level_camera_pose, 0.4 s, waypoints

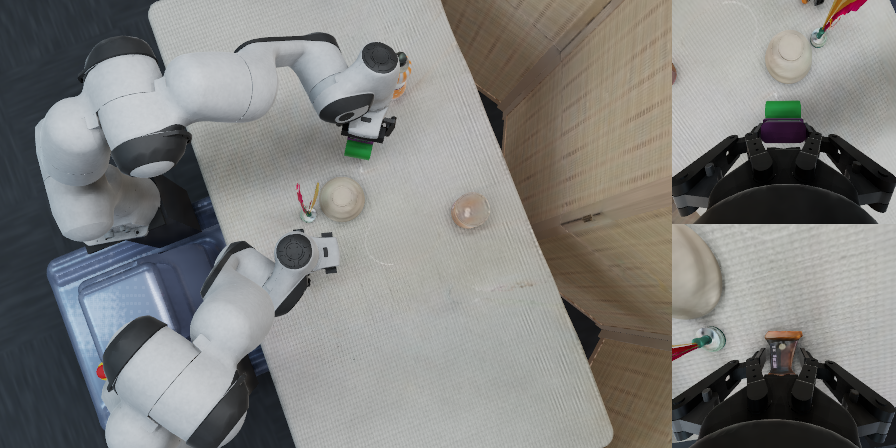R -81 1480 72, 0 100 0, 12 0 -99, 52. L 61 1391 368, -6 98 -17, -98 -2 20, 59. Camera 1495, 0 99 11, 100 0 0
R480870268500600500512500401052 L515848342494598483402498520059

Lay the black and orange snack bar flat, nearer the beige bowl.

R480870268500600500512500401005 L518847342496598480402499518019
